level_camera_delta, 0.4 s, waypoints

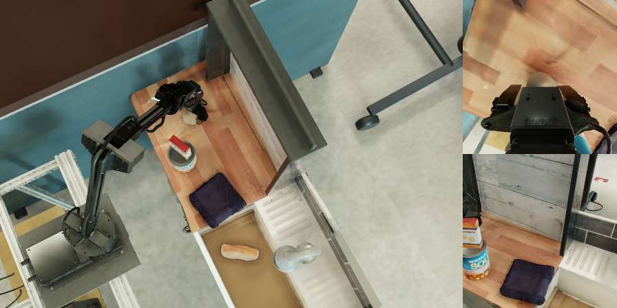R -94 1210 394, 1 100 3, 83 1 -55, 48. Camera 1353, 0 97 23, 100 -1 0

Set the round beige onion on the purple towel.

R499522498498501501492
